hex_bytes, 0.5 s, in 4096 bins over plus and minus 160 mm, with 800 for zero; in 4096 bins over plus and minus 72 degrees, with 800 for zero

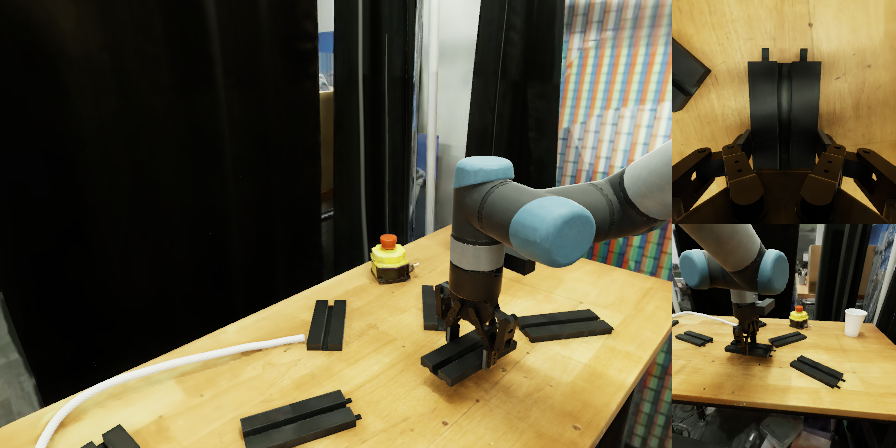R 192 433 574, 0 100 0, 55 0 -84, 60. Camera 477, -2 35 94, 100 5 0

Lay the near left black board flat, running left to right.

8088028AA8007FF7FFC40
